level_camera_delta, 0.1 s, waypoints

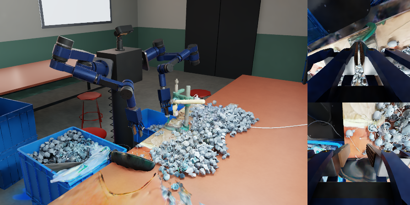R -94 720 1439, 14 97 21, 83 0 -55, 37. L 94 756 1844, 13 97 -20, 83 0 56, 3. Camera 860, 0 34 94, 100 0 0

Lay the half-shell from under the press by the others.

R499500499500500500501 L471508447500502500497
